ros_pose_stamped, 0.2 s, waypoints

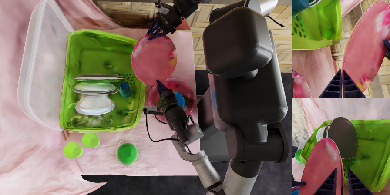R 283 -276 284, 81 46 -36, 40 -89 -22, 20. L 250 -111 165, 40 -91 -14, -21 -24 95, 4. Camera 320 284 1261, -1 -28 -96, -100 5 0
right_pose: {position: {x: 0.2830, y: -0.2760, z: 0.2836}, orientation: {x: -0.818, y: -0.114, z: -0.524, w: 0.208}}
right_gripper: {position: 0.0203}
left_pose: {position: {x: 0.2498, y: -0.1110, z: 0.1654}, orientation: {x: 0.753, y: 0.044, z: 0.227, w: 0.616}}
left_gripper: {position: 0.0036}

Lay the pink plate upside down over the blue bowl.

right_pose: {position: {x: 0.2810, y: -0.2759, z: 0.2856}, orientation: {x: -0.814, y: -0.108, z: -0.530, w: 0.211}}
right_gripper: {position: 0.0398}
left_pose: {position: {x: 0.2503, y: -0.1111, z: 0.1658}, orientation: {x: 0.753, y: 0.044, z: 0.228, w: 0.616}}
left_gripper: {position: 0.0000}
